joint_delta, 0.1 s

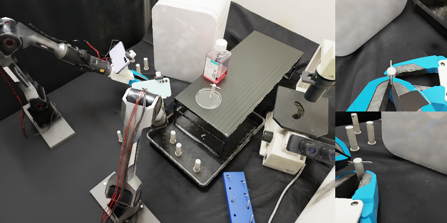R joints 26 122 -48 -33 -51 148, 428 77 19, 58 72 -38, 78 -63 0, 11. L joints -17 87 -34 35 -11 105, 411 85 63, 69 -37 -62, -46 -89 2, 1. Camera -108 -562 904, 44 44 -79, 71 -71 0

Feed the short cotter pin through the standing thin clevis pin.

R500500500500500500489 L495506490493508509499
